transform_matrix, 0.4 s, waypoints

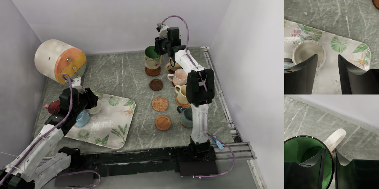R 602 -167 176, 78 42 -47, 44 -89 -6, 15. L 291 203 169, 85 -20 -48, -9 -97 24, 38. Camera -140 -40 909, 50 -2 -87, -7 -100 -2
right matrix: 0.442 0.443 0.780 0.602 0.163 -0.895 0.415 -0.167 0.882 -0.056 -0.467 0.176; gripper: 0.015
left matrix: 0.514 -0.092 0.853 0.291 0.159 -0.967 -0.201 0.203 0.843 0.239 -0.482 0.169; gripper: 0.038

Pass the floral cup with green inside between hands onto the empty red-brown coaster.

right matrix: 0.465 0.392 0.794 0.609 0.158 -0.919 0.361 -0.177 0.871 -0.043 -0.489 0.137; gripper: 0.000
left matrix: 0.477 0.044 0.878 0.296 0.253 -0.963 -0.089 0.216 0.842 0.264 -0.470 0.152
